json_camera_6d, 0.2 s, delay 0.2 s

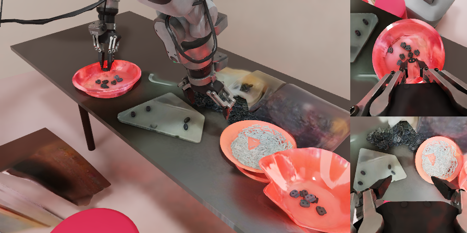R 84 -13 783, 22 59 78, 77 39 -51, 100. L -231 -165 1069, -9 95 31, -96 -17 24, 21. Camera 573, 0 -80 -61
{"right": {"position": [0.084, -0.013, 0.783], "rotation": [0.603, -0.708, 0.368, 0.768, 0.390, -0.508], "gripper": 0.100}, "left": {"position": [-0.231, -0.165, 1.069], "rotation": [-0.280, 0.273, -0.920, -0.955, -0.173, 0.239], "gripper": 0.021}}

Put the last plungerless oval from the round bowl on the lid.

{"right": {"position": [0.084, -0.013, 0.783], "rotation": [0.602, -0.708, 0.368, 0.768, 0.389, -0.509], "gripper": 0.100}, "left": {"position": [-0.210, -0.158, 1.054], "rotation": [-0.136, 0.286, -0.948, -0.990, -0.081, 0.118], "gripper": 0.010}}
